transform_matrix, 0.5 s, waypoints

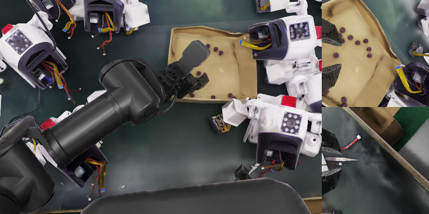R 115 -237 53, 28 -30 -91, 73 68 0, 28. L 425 -112 65, 40 -48 -78, -76 -64 0, 37. Camera 159 13 979, 18 -1 -98, -6 -100 0
right matrix: -0.622 0.730 0.282 0.115 0.667 0.683 -0.297 -0.237 -0.410 0.003 -0.912 0.053; gripper: 0.028
left matrix: 0.506 -0.764 0.400 0.425 -0.598 -0.645 -0.476 -0.112 0.621 0.001 -0.784 0.065; gripper: 0.037

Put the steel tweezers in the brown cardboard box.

right matrix: -0.605 0.749 0.269 0.119 0.684 0.662 -0.306 -0.245 -0.407 -0.001 -0.913 0.032; gripper: 0.027
left matrix: 0.510 -0.763 0.396 0.426 -0.596 -0.646 -0.477 -0.115 0.620 0.008 -0.784 0.042; gripper: 0.033
